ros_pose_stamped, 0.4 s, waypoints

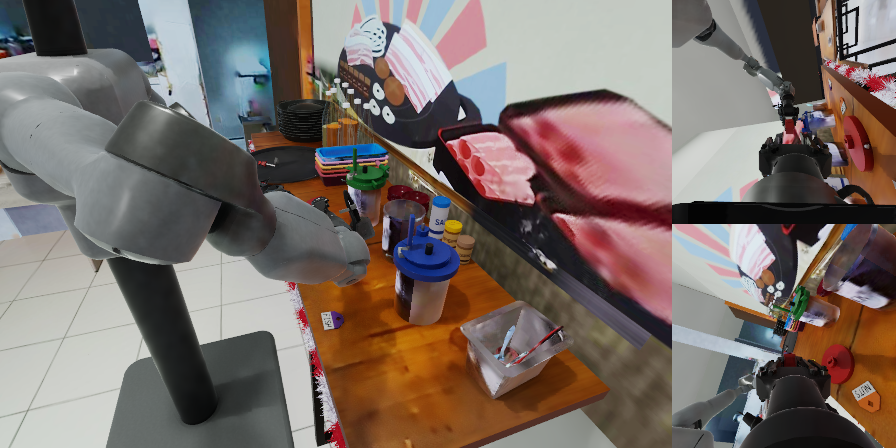R 447 -35 179, 12 98 -16, 31 -19 -93, 26. L 397 48 145, 40 -88 27, 29 -16 -95, 42. Camera 266 -771 590, 25 81 -53, 96 -29 -1
right_pose: {position: {x: 0.4469, y: -0.0350, z: 0.1794}, orientation: {x: -0.757, y: -0.084, z: -0.146, w: 0.631}}
right_gripper: {position: 0.0262}
left_pose: {position: {x: 0.3970, y: 0.0481, z: 0.1448}, orientation: {x: -0.070, y: 0.601, z: -0.757, w: 0.245}}
left_gripper: {position: 0.0423}

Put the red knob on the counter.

right_pose: {position: {x: 0.4512, y: -0.0216, z: 0.1747}, orientation: {x: -0.749, y: -0.083, z: -0.128, w: 0.644}}
right_gripper: {position: 0.0000}
left_pose: {position: {x: 0.3969, y: 0.0476, z: 0.1443}, orientation: {x: -0.070, y: 0.602, z: -0.757, w: 0.245}}
left_gripper: {position: 0.0430}
